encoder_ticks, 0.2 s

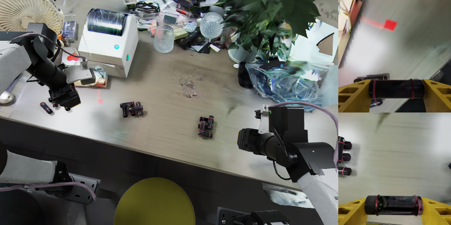R joints 15 62 45 -48 5 10, 245 -248 129, 43 3 -90, 7 -100 0, 50. L joints 13 87 66 -66 9 65, 270 338 123, 10 -14 -99, -79 -62 1, 50. Camera 7 1 713, 42 3 -91, 20 -98 6
2218,2752,2561,1501,2106,2160,50,2196,3033,2804,1295,2152,2787,50

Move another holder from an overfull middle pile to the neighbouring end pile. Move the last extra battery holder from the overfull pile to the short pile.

1918,2774,2577,1442,1925,1722,39,2376,3034,2808,1279,2158,2876,39
